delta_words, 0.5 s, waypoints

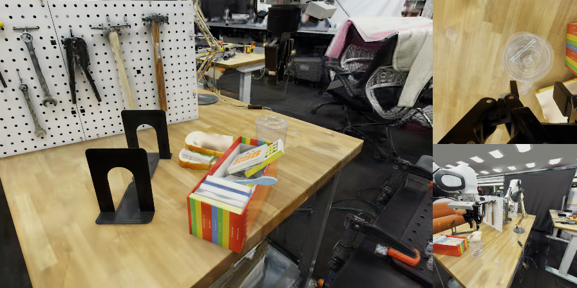R 156 169 663, -1 100 1, -53 0 -85, 45. Camera 392, 0 48 88, 100 1 0

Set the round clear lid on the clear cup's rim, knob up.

R left 1 up 1 away 2 tipaway 0 close 1
